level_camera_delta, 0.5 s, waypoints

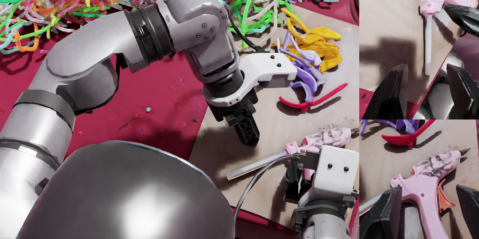R 202 724 104, 17 67 72, 98 -3 -20, 56. L 95 700 144, 36 81 -45, 28 -56 -78, 39. Camera 775, 0 97 23, 100 0 0

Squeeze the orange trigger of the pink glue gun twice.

R505494494495499496501 L485487499499500499501
